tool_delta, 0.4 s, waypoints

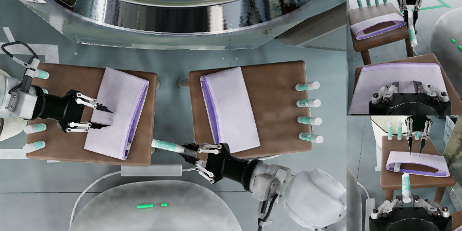R 62 653 -102, -75 64 20, 19 -8 98, 18. L -115 669 -28, 68 71 -20, -28 0 -96, 30. Camera 956, 6 100 -3, 100 -6 0

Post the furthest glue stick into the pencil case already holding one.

R498494521499506507482 L500500500500500500499
